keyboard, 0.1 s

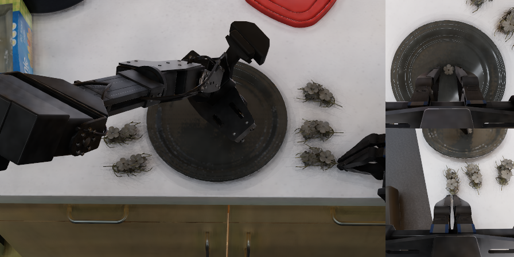R 199 834 393, -72 67 18, 25 1 97, 3. L 25 835 490, 31 90 30, 59 7 -81, 27. Camera 852, -3 88 48, 100 4 0

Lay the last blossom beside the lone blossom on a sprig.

R> x3 L> x16
